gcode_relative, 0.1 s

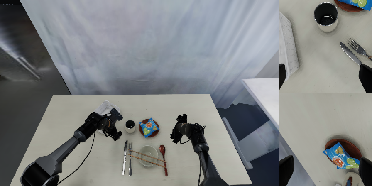R 317 -280 202, 51 8 -85, -80 42 -44, 86. L 317 81 204, 33 -21 -92, -74 -66 -12, 99. Camera -68 -34 955, 66 -4 -75, -3 -100 3

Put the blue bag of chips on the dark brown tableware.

T2 G91 G1 X-0.2 Y2.3 Z0.3 A0.0 B0.0 C0.0 S99.8
